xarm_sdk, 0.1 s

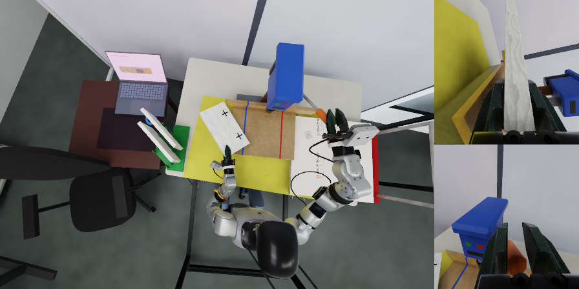R 430 -133 453, 98 20 -5, 21 -98 8, 17. L 321 161 150, 97 21 -9, 14 -23 96, 18. Camera 234 196 884, 13 2 -99, 12 -99 0
right.set_servo_cartesian([430.0, -132.9, 453.3, 119.6, -84.5, 72.2])
right.set_gripper_position(182)
left.set_servo_cartesian([321.2, 161.3, 149.8, 95.5, -14.7, 100.7])
left.set_gripper_position(192)

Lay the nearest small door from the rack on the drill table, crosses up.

right.set_servo_cartesian([429.9, -132.7, 453.5, 119.1, -84.6, 72.8])
right.set_gripper_position(172)
left.set_servo_cartesian([296.0, 125.8, 156.2, 89.2, -5.4, 93.1])
left.set_gripper_position(0)
